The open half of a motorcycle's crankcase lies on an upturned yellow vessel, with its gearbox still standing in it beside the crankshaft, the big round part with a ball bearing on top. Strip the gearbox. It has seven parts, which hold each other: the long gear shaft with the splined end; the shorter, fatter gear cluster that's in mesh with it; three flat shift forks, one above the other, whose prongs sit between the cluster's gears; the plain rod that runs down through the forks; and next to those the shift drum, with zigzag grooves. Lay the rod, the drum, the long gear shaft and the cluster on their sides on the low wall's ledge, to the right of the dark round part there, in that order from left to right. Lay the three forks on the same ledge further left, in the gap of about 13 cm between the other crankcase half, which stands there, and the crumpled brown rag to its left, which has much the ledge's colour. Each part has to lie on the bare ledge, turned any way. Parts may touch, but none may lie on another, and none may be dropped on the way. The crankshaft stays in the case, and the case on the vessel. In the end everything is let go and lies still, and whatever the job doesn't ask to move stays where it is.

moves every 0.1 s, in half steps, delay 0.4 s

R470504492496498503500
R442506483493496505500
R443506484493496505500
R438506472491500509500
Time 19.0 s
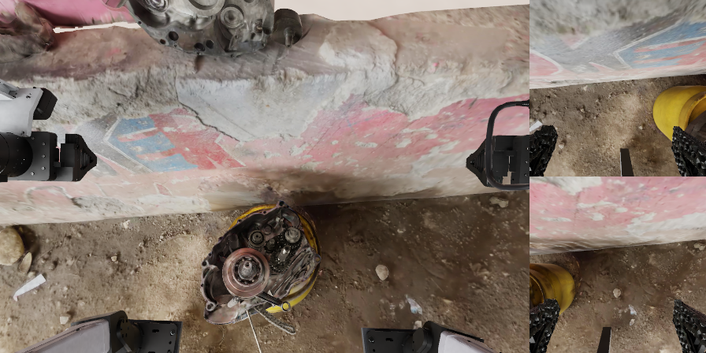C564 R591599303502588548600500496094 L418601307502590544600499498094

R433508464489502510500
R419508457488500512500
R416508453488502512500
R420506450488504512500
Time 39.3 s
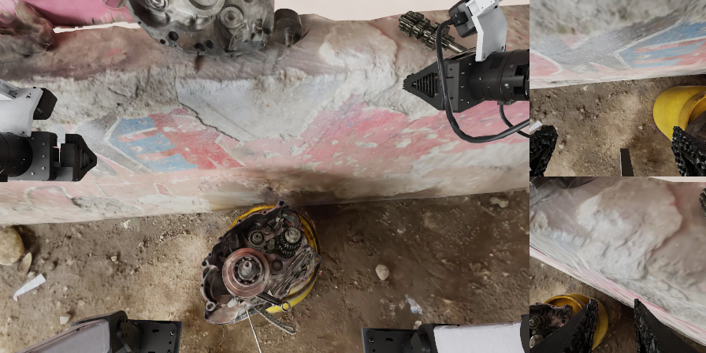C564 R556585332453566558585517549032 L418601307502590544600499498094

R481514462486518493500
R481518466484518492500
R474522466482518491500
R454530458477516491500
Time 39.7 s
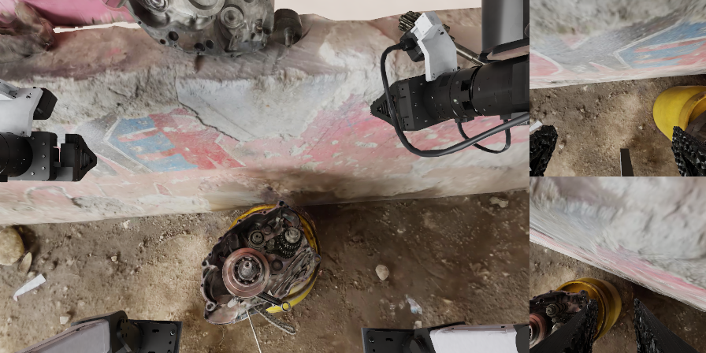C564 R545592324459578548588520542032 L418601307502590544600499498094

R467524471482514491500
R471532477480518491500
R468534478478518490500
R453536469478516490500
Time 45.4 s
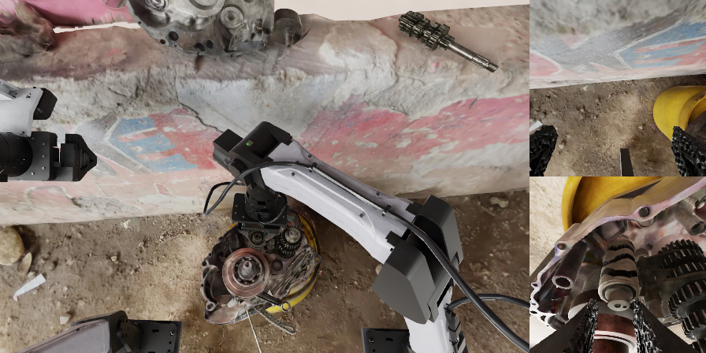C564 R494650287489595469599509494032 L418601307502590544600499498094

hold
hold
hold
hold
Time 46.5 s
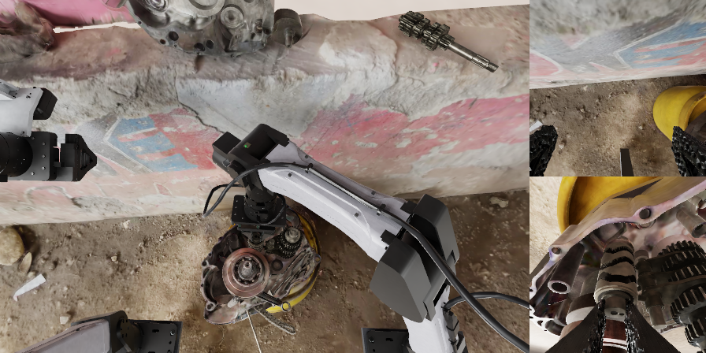C564 R494651286490594469600508494018 L418601307502590544600499498094

R506460496
R509448495501500503490
R512428494504500506490
R514412493506500510490
R520376496518498518490
R525342499529498523490
R524348500529498523490
R531334508538496527490
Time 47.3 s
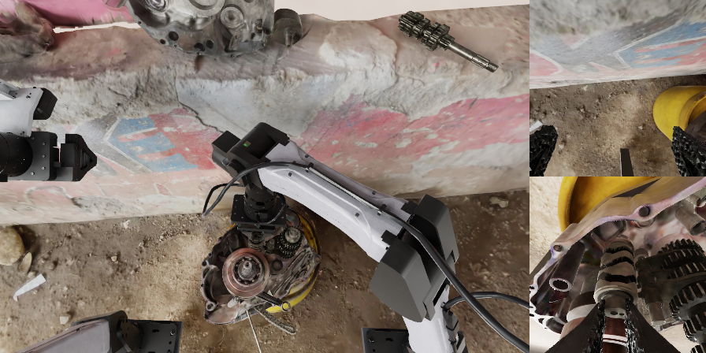C564 R494650286491594468600508494018 L418601307502590544600499498094

R541338515545492526490
R556340522553492523490
R546366520546492520490
R551366527551490522490
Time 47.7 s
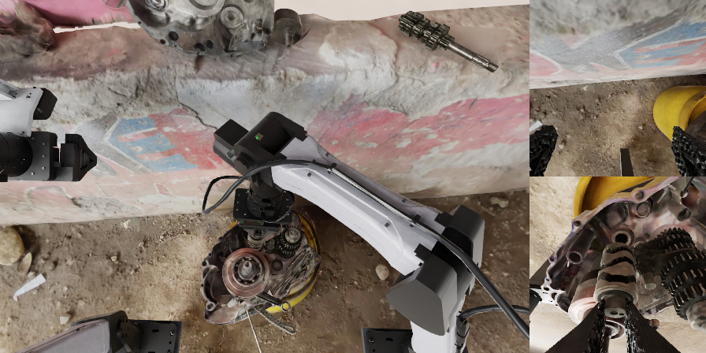C564 R495639286485596475599514495018 L418601307502590544600499498094

R560370533557490520490
R568364539566490520490
R572360539571492518490
R571364536574492518490
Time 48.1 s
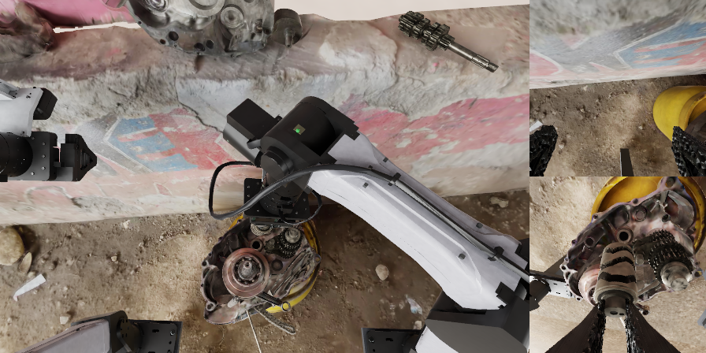C564 R500625287479597489598521501018 L418601307502590544600499498094

R565370540576494517490
R561372545579496516490
R558364550581500516490
R558356554584502518490
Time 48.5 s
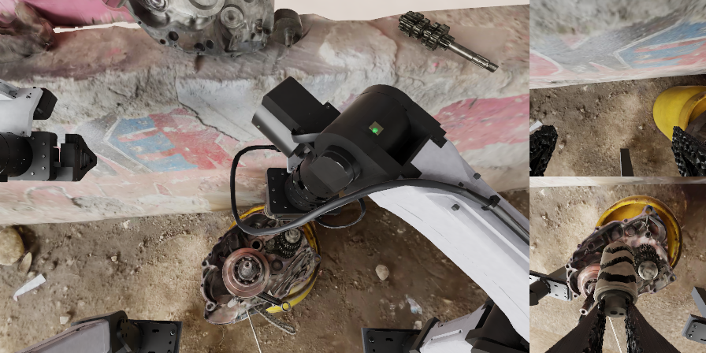C564 R508612289474596508596525510018 L418601307502590544600499498094

R562344565586504519490
R548366558571504518490
R550356566574504518490
R553346583575500516490
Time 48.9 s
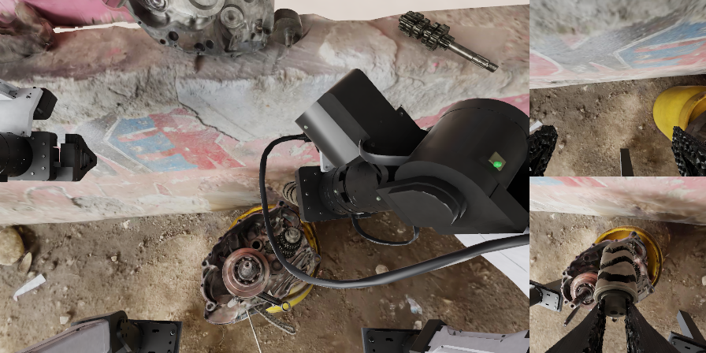C564 R516601290471591529595524519018 L418601307502590544600499498094

R544356574567500517490
R531364555559500520490
R531344559566494520490
R526352548561494520490
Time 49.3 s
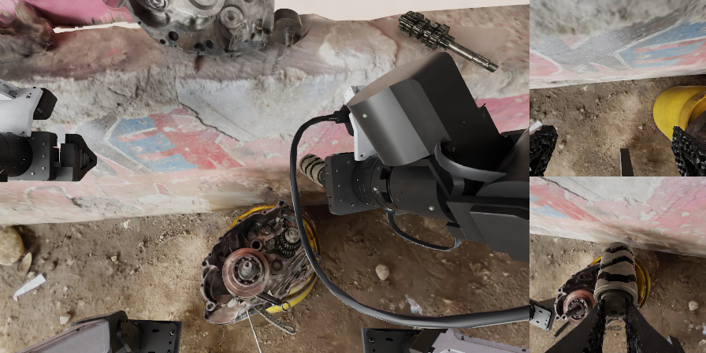C564 R523592296470583546595521524018 L418601307502590544600499498094

R521356543559496521490
R520360552558496517490
R526356566561492516490
R523362562558494517490
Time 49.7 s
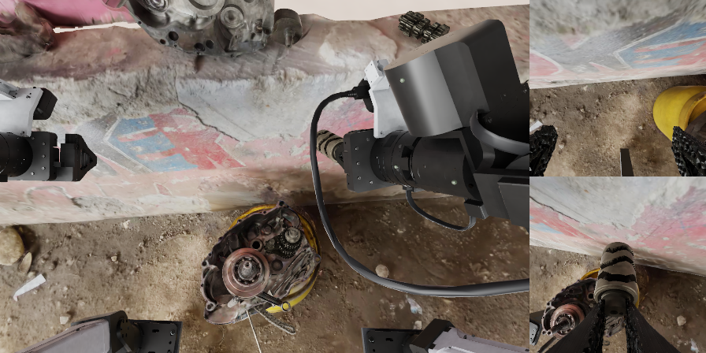C564 R529588303470579553595518527018 L418601307502590544600499498094

R526364575560494513490
R512376559556492513490
R514372573560490513490
R523368586565492511490
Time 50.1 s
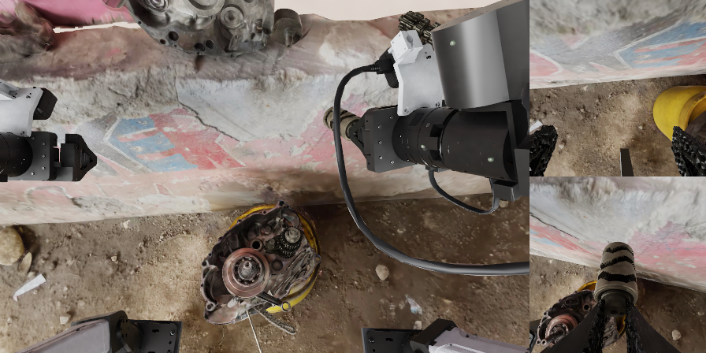C564 R533582309468574560594517529018 L418601307502590544600499498094

R518368573564494511490
R517364579566494510490
R508364557564492511490
R505362545561492511490
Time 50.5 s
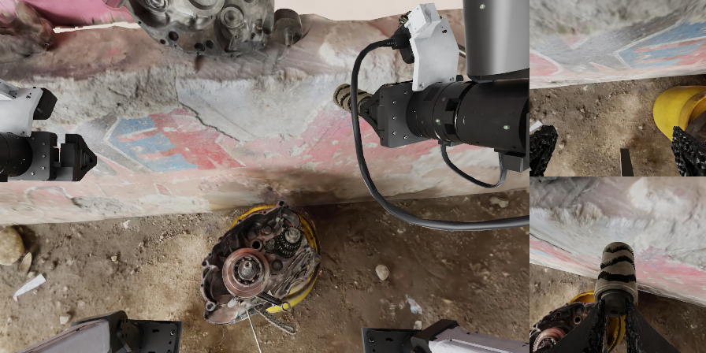C564 R537580316467570563594516532018 L418601307502590544600499498094

R515364561566496510490
R521368581571496510490
R519372576567498508490
R521384586568498506490
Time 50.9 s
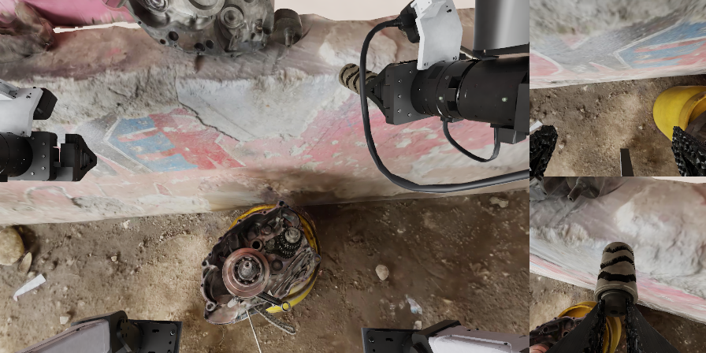C564 R539579325466567567593513534018 L418601307502590544600499498094

R513388566562496505490
R515398576566496505490
R520404587571500505490
R521410599577500506490
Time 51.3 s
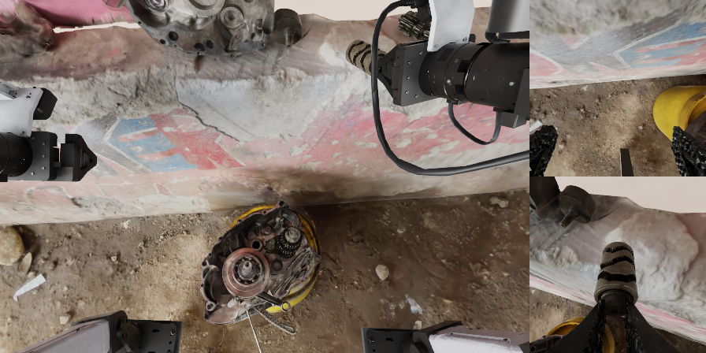C564 R542576333466559573593511535018 L418601307502590544600499498094

R517392577573500506490
R513396562569500504490
R509418546558498503490
R508440539552498503490
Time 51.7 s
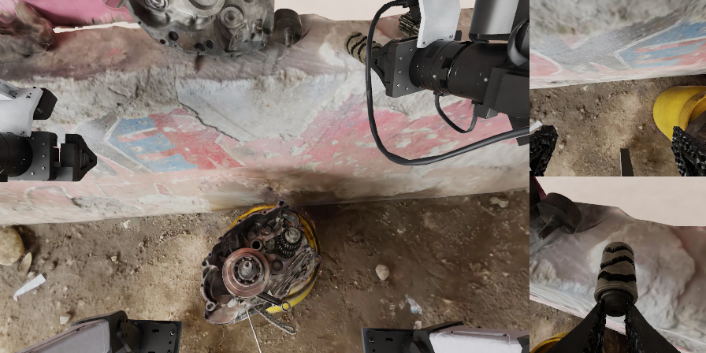C564 R544582342465555576593508536018 L418601307502590544600499498094

R510450529544500501490
R512462517533500500490
R513468511525502499490
R513470504521502497490
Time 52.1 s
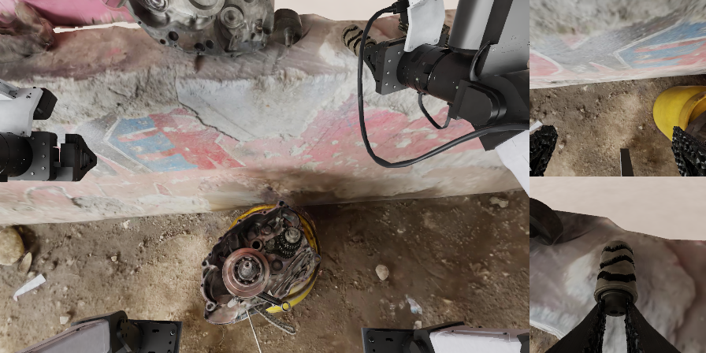C564 R544586351465545582593506537018 L418601307502590544600499498094

R514476502517502497490
R515484501515502496490
R515488501512502497490
R515490501511502496490
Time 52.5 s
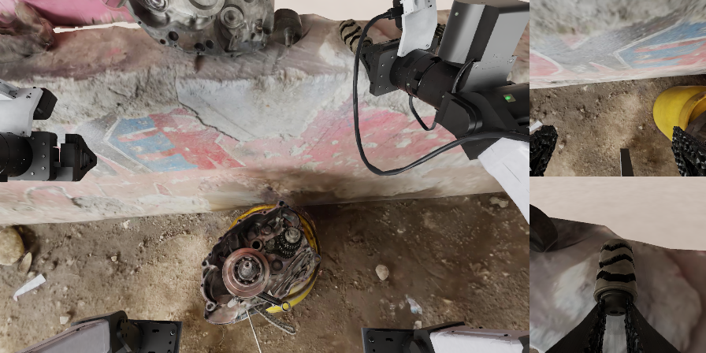C564 R543588354464538585592504538018 L418601307502590544600499498094

R515496501507502495490
R515500501505502494490
R517506501504502495490
R517510501503502495490
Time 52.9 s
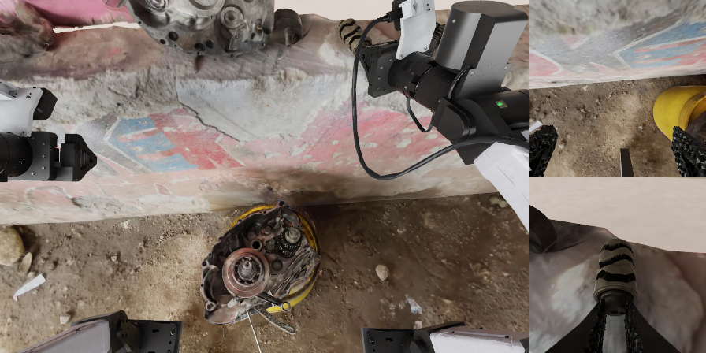C564 R543588355463535586592503538018 L418601307502590544600499498094

R515510501503502495490
R515508501503502495490
R515508501501502494490
R515508501501502494490
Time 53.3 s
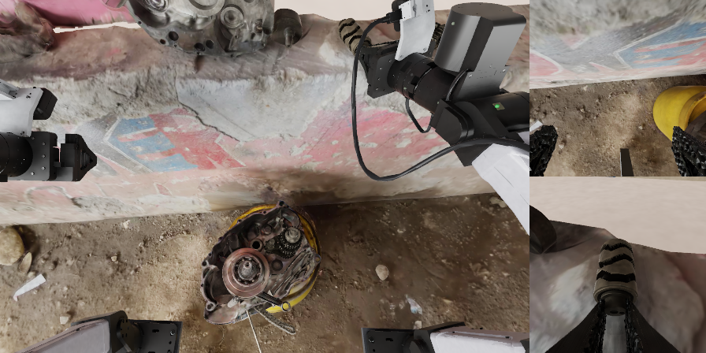C564 R543588355463534586592503538018 L418601307502590544600499498094

R516508499501502494490
R515508501501502494490
R515508501501502494490
R515508501501502494490
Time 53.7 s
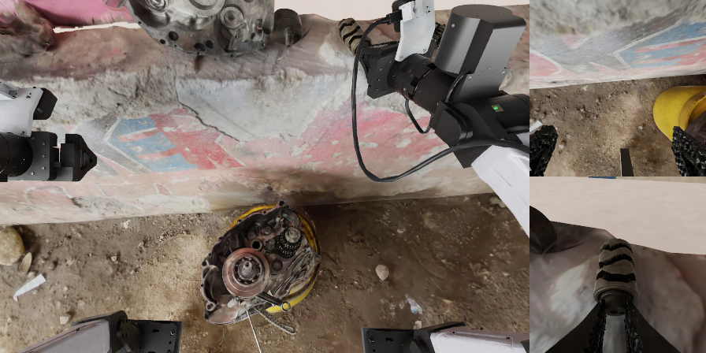C564 R543588355463534587592503538018 L418601307502590544600499498094

R517510501501504494490
R515508501501502494490
R515508501501504494519
R515508501500504496519
R518508500500504496516
R515494501
R515494501
R515494501
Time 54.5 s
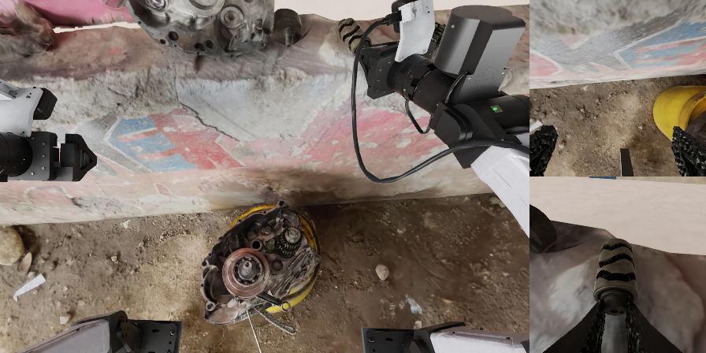C564 R543589355463534586592502539027 L418601307502590544600499498094

R521470479503502495500
R527444457501500494500
R521434433496492485500
R510424409494482475500
R502422421499482479500
R488426419502476477500
R476432415501470474500
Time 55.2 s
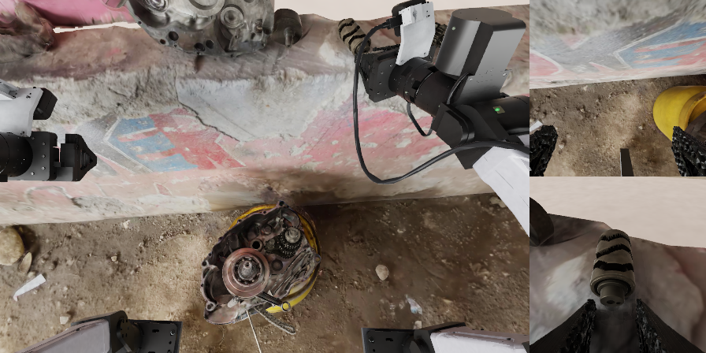C564 R545590353463538585592502539035 L418601307502590544600499498094

R464440409500464471500
R452444406499460469500
R445466407498458468492
R447484412493460468492
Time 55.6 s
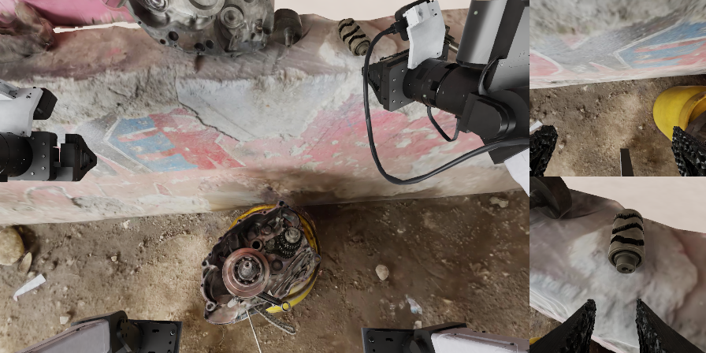C564 R546589344462551577589496546035 L418601307502590544600499498094

R449504420491462467500
R451512430490464466500
R453520436490464464500
R456522439492466465500
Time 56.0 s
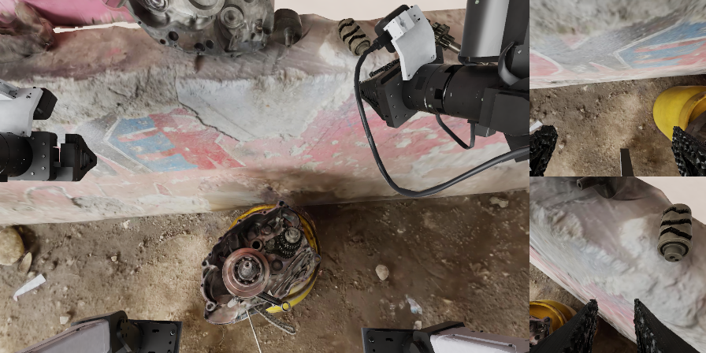C564 R538587332457562566577488563030 L418601307502590544600499498094

R474506457499476475500
R477506460498478477500
R474508461500478476500
R475502468502480481500
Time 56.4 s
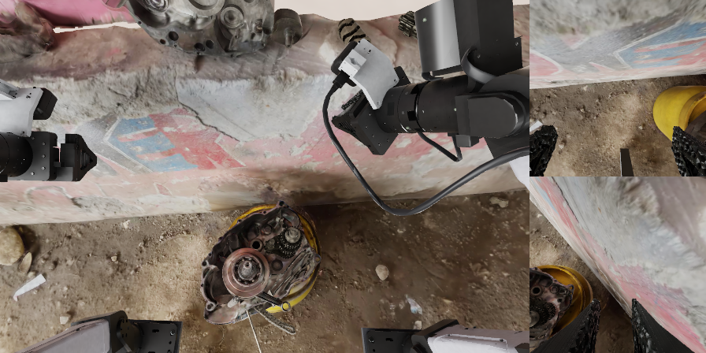C564 R529593320455576548560485579028 L418601307502590544600499498094

R471512464501478480500
R471518464500476478500
R473514469501478480500
R470522466499476479500
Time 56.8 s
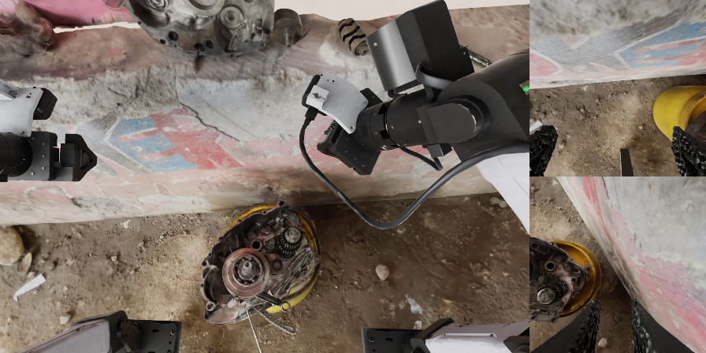C564 R523600312460585535546485587028 L418601307502590544600499498094

R472526466498476477500
R474520470501478480500
R472530466499476479500
R473534465499476479500
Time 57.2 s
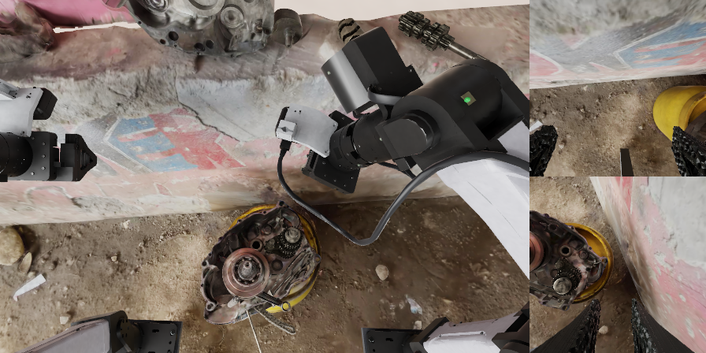C564 R518607306466591525533487593028 L418601307502590544600499498094

R476534466498476481500
R477548465495474478500
R479556465495474478500
R479554465497474479500
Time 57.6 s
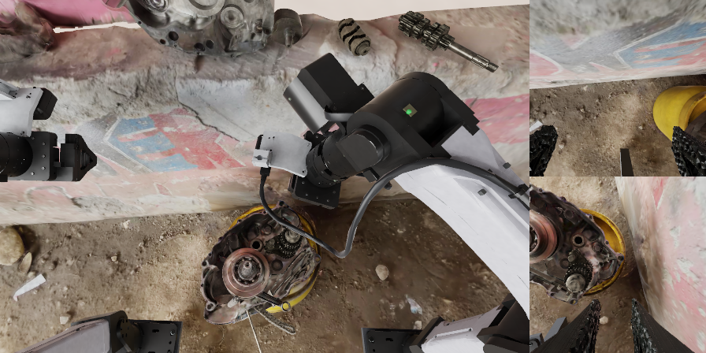C564 R513613300473595517520489597028 L418601307502590544600499498094

R478558467499474479500
R481554475501476483500
R483550481502478486500
R480538491505480489500
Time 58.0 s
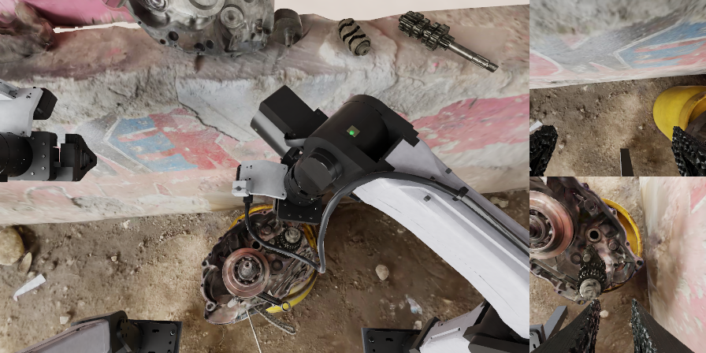C564 R508622293481598508506493600028 L418601307502590544600499498094

R481530498507482495500
R482524500506486496500
R486520502508488497500
R486516502508488497500
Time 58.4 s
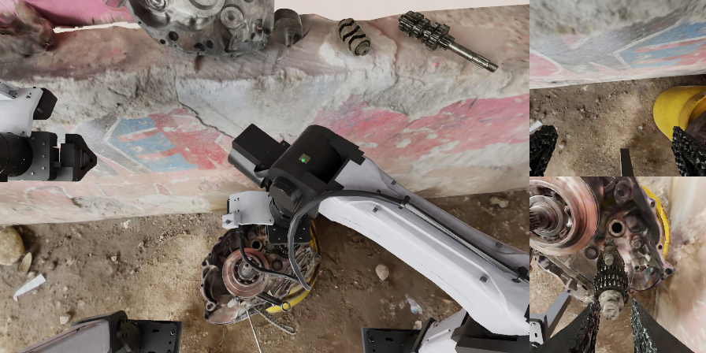C564 R506632286492600501494499600028 L418601307502590544600499498094

R488512503508488497500
R488510503507490499500
R489512504507490499500
R490512502506490496500
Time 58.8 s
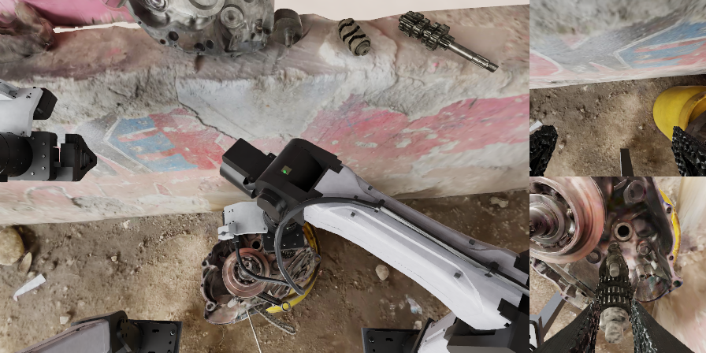C564 R505638285494600500489499599028 L418601307502590544600499498094

R489508504507492499500
R488502506507494499500
R492498507506496501500
R492494507506496501500
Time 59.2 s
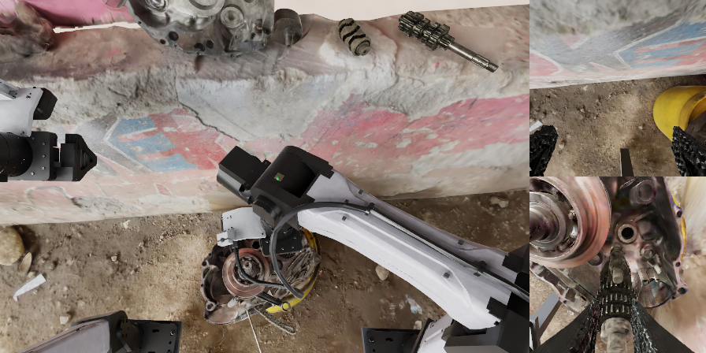C564 R504640284496600500485500599028 L418601307502590544600499498094

R492494507508496502500
R492494507508496502500
R492494507506496501500
R492492507506496501500
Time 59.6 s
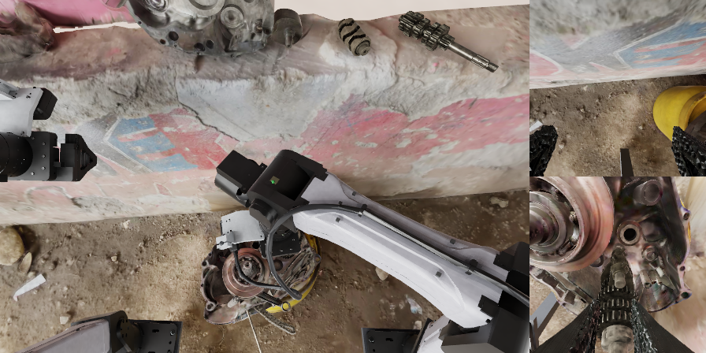C564 R504642284497600499484500599028 L418601307502590544600499498094

R492492507506496501500
R492492507506496501500
R492492507506496501500
R492492507506496501500
R492490507506496501500
R493490505505496503500
R493488505505498504500
R493488505505500504500
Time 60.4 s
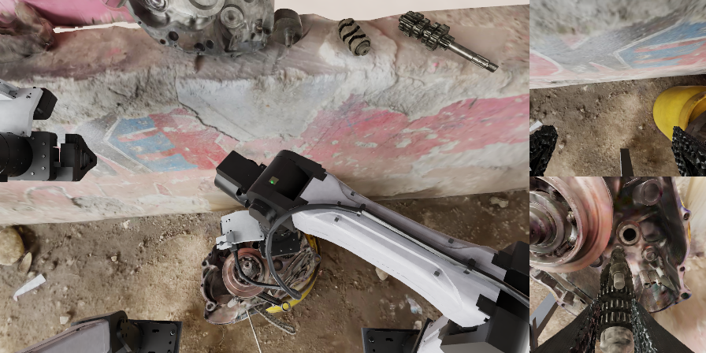C564 R504642284498600500484500599028 L418601307502590544600499498094

R493488505505500504500
R493488505
R493488505
R493488505
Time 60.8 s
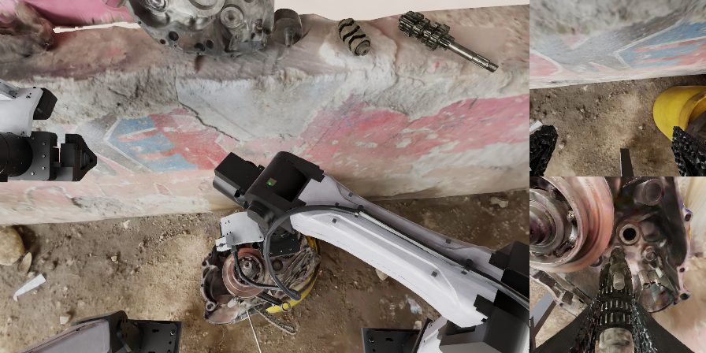C564 R504642284498600501482499598028 L418601307502590544600499498094

R493488505
R493490505
R494488504
R495490502
R495492502
R496492503
R496492503
R497492501
R497492501
R497506501500500500500
R498518499497500496500
R498526499496500494500
R501532498495500493500
R501532498495500493500
R504530497496500494500
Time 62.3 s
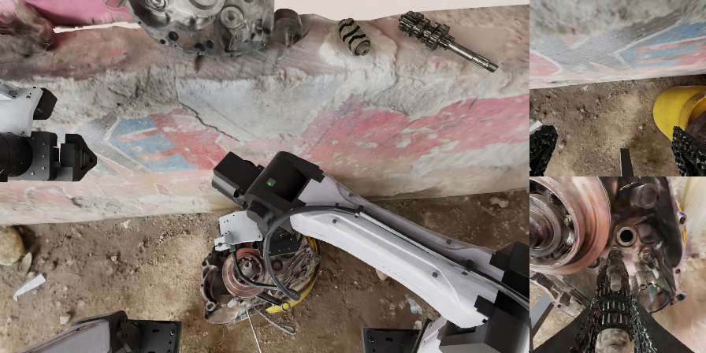C564 R503642285497600502482498598028 L418601307502590544600499498094

R504530495496500494500
R505532494495500493500
R508536493494502490500
R511534492494502490500
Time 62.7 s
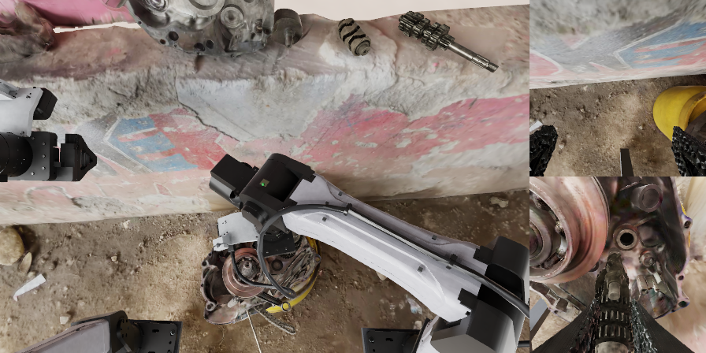C564 R502645285499600500482499598028 L418601307502590544600499498094

R511528490494502490500
R513522491495502493500
R513520491495502493500
R513520491495502493500
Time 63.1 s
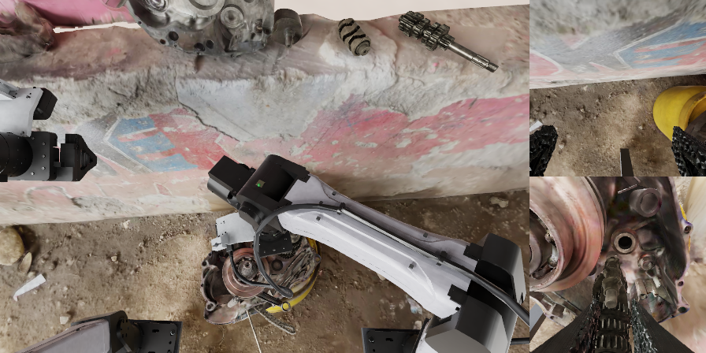C564 R502647285500600500481500598028 L418601307502590544600499498094

R513518491495502493500
R513518491495502493500
R513518491495502493500
R513518491495502493500
R513518491495502493500
R512518493496502494500
R510514494
R505506498
hold
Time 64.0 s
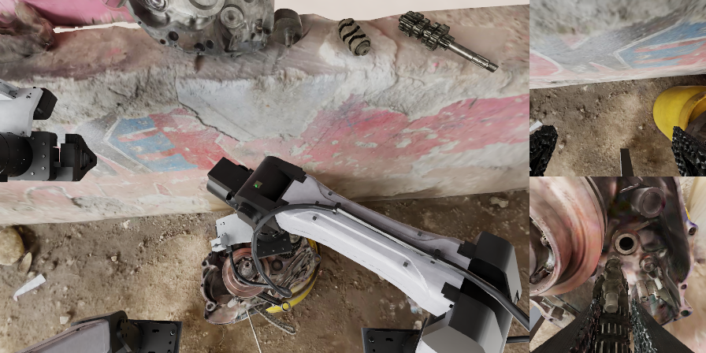C564 R502648285501600500481501598028 L418601307502590544600499498094

hold
hold
R500500500500500500472
R500500500500500500472
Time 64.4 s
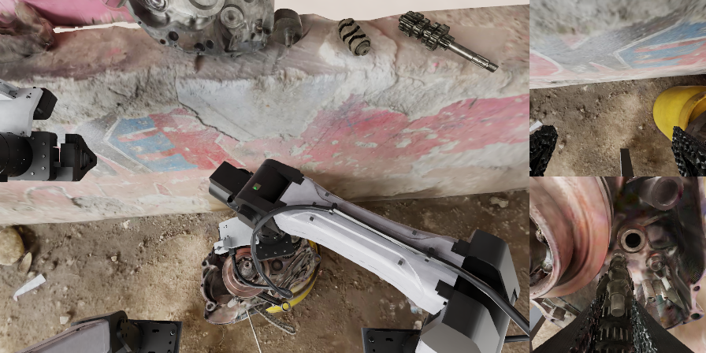C564 R503650284503600498481503598028 L418601307502590544600499498094

R500500500500502500490
R500500500500502500490
R500500500500500500490
hold
hold
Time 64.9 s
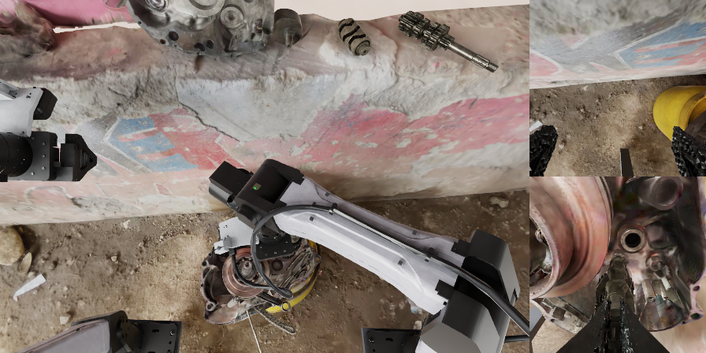C564 R503650284503600498481502598010 L418601307502590544600499498094

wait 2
R505482498
R509464495
R513446495
R516428494
R519416493
R521412492
R524404492502502505490
R528398491505502509490
R533384491512506521490
R536366490520512532490
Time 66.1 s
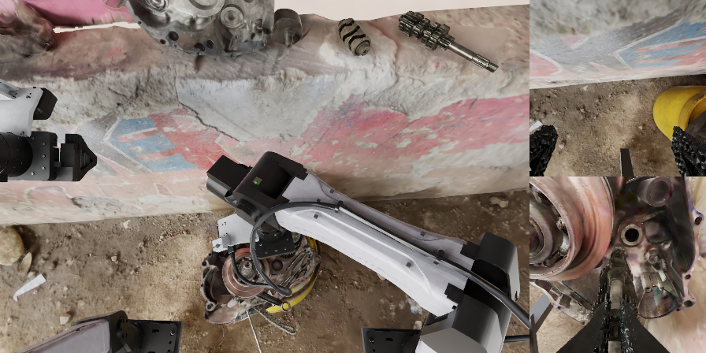C564 R504644284504600498481502598010 L418601307502590544600499498094

R536360499523522540490
R534370507524532543490
R535390519520538541490
R532402526518540542490
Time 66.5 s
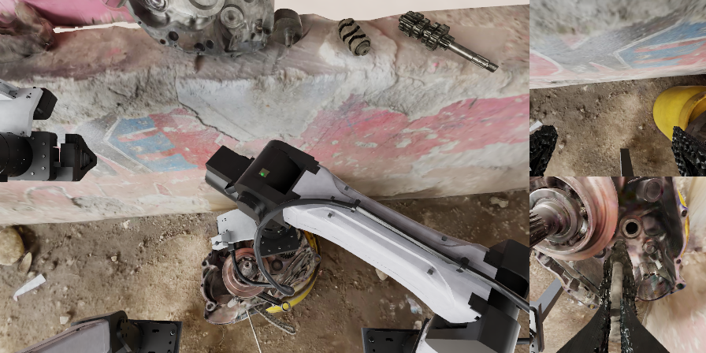C564 R505635283501600500481500598010 L418601307502590544600499498094

R535404532520542543490
R533398538522542546490
R534390541524542547490
R534384545524542547490
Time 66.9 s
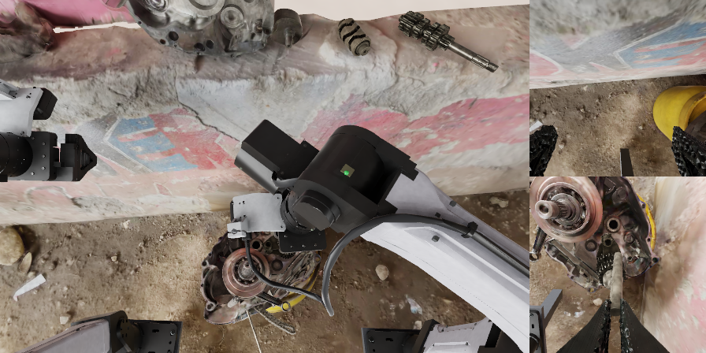C564 R510619285486598512494487599010 L418601307502590544600499498094

R535372552526544548490
R532356558529542550490
R536344559532542553490
R540344555533542551490
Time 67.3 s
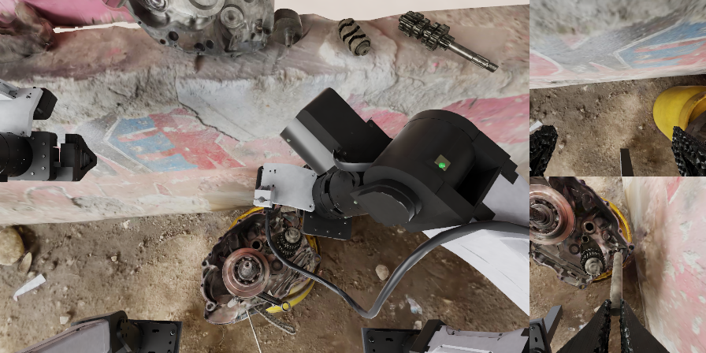C564 R517609290476594524517480596010 L418601307502590544600499498094

R541352553531540550490
R539358554531538550490
R536372559532538549490
R531384566532536549490
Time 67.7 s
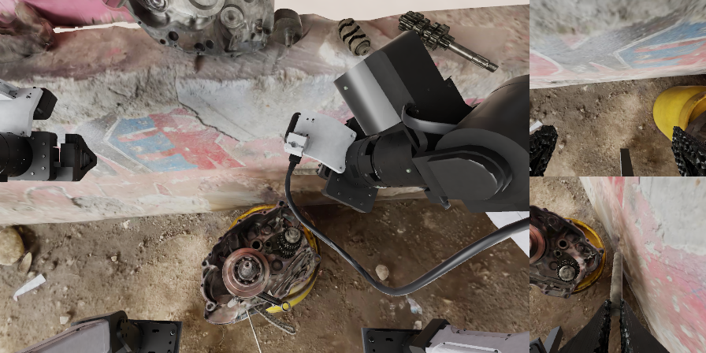C564 R523595301470587539541475588010 L418601307502590544600499498094

R520394574536534550490
R514396582539532552490
R509402588546532553490
R506410589547530554490
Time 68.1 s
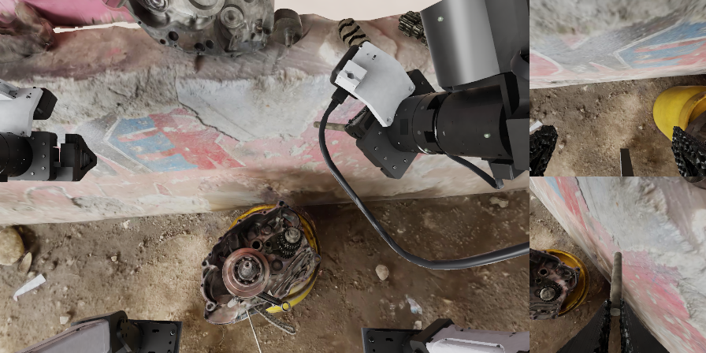C564 R531581309466577554562475574010 L418601307502590544600499498094

R502414592551530555490
R501402596559530557490
R494398595564528557490
R489404597563528554490
